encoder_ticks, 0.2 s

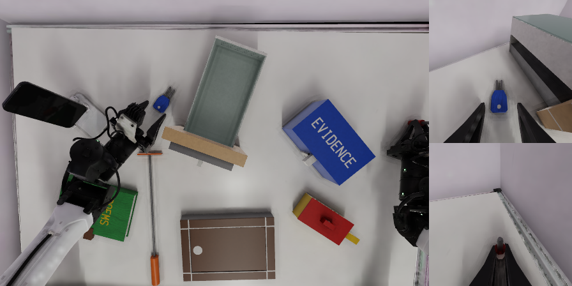R joints -6 132 57 53 11 4, 535 -487 24, 89 -28 -37, -30 -95 -1, 14. L joints -17 136 81 29 17 9, 568 172 42, 72 -54 -43, -60 -80 -1, 50. Camera 537 8 599, -8 2 -100, 0 -100 -2
1975,3548,2696,2656,2169,2096,14,1857,3600,2968,2380,2244,2145,50

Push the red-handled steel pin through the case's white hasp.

1973,3355,2706,2299,2151,2117,0,1857,3600,2968,2380,2244,2145,50
